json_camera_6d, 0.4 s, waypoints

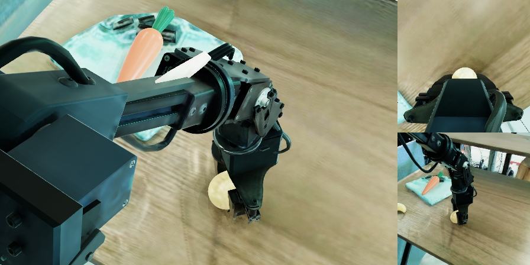R 33 53 631, 1 54 84, 29 80 -52, 35. Camera 575, 0 -55 -83
{"arm": {"position": [0.033, 0.053, 0.631], "rotation": [0.957, -0.250, 0.147, 0.290, 0.802, -0.522], "gripper": 0.035}}

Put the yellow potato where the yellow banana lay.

{"arm": {"position": [0.033, 0.053, 0.631], "rotation": [0.957, -0.250, 0.147, 0.290, 0.803, -0.521], "gripper": 0.056}}
